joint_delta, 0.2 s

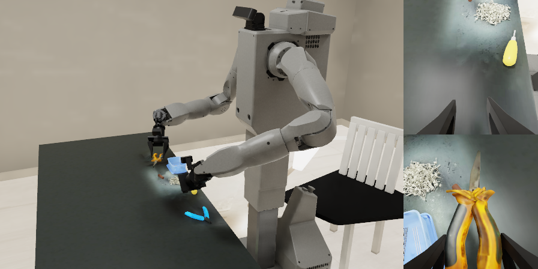R joints -5 -37 20 100 1 -30 58, 524 -150 80, 24 66 -71, 94 -35 -1, 55. L joints 42 67 -71 -92 36 -1 51, 507 256 101, 5 -76 -64, -100 -7 0, 32. Camera 959 1704 881, -32 -88 -34, -94 34 0

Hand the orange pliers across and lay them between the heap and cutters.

R461512531477513513520459 L513466497499491523504501
